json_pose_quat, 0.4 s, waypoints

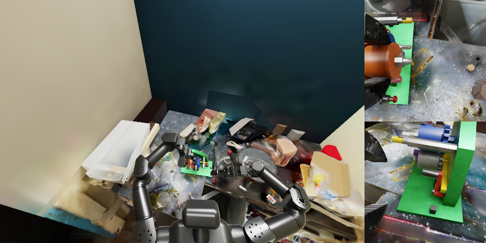R 417 -177 96, 17 68 -71, 6 -72 -69, 69. L 481 6 168, -5 -28 -96, 16 94 -29, 52. Camera -75 76 1192, 70 -1 -71, -2 -100 0
{"right": {"position": [0.417, -0.177, 0.096], "rotation": [0.371, -0.924, 0.006, -0.089], "gripper": 0.069}, "left": {"position": [0.481, 0.006, 0.168], "rotation": [0.014, -0.085, -0.986, 0.144], "gripper": 0.052}}

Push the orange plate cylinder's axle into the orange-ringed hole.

{"right": {"gripper": 0.070}, "left": {"position": [0.484, 0.004, 0.167], "rotation": [0.008, -0.087, -0.986, 0.140], "gripper": 0.011}}
